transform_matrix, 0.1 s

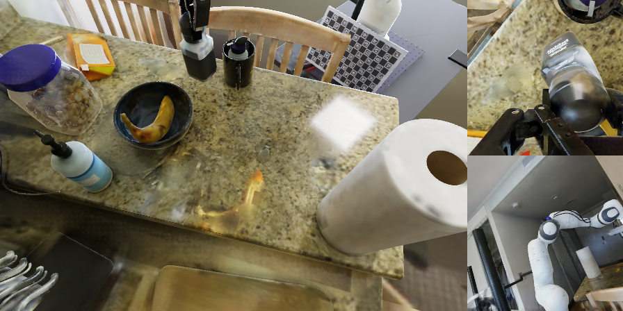R 609 -163 178, 11 -2 -99, 26 96 1, 56. Camera 871 272 545, -30 -34 -89, -75 66 0
matrix: -0.958 0.264 0.111 0.609 0.263 0.965 -0.016 -0.163 -0.112 0.014 -0.994 0.178; gripper: 0.056

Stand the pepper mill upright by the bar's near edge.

matrix: -0.956 0.261 0.133 0.606 0.259 0.965 -0.034 -0.170 -0.137 0.002 -0.991 0.161; gripper: 0.017
